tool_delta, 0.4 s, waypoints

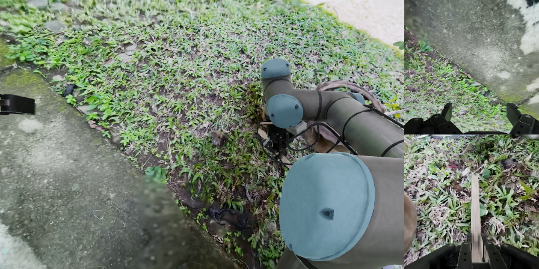R 274 833 386, 24 90 -36, -84 0 -54, 17. L -363 465 306, -1 88 47, -100 -1 0, 87. Camera 884, 2 88 48, 100 -2 0

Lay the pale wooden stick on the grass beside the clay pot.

R491503526500501499483
